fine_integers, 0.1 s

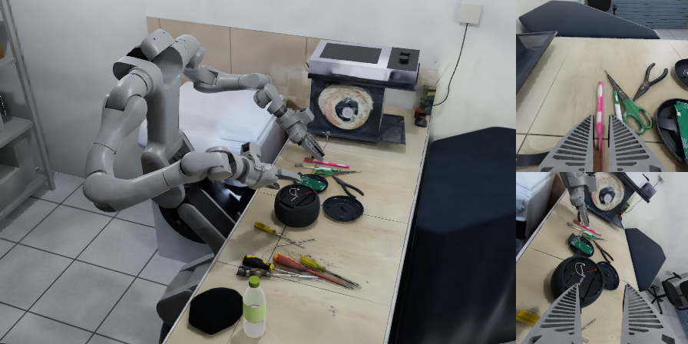R 486 -84 209, 40 71 -58, 82 1 57, 76. L 491 366 43, 69 5 -72, 7 -100 0, 25. Camera 893 -1461 1230, -29 77 -56, 94 35 0
48586,-8430,20917,-16279,-21363,-13707,7611,49128,36644,4320,-28870,-993,-11693,2452

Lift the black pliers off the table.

48579,-8435,20906,-16293,-21365,-13689,7793,51792,34502,8643,-29445,1431,-11555,3412
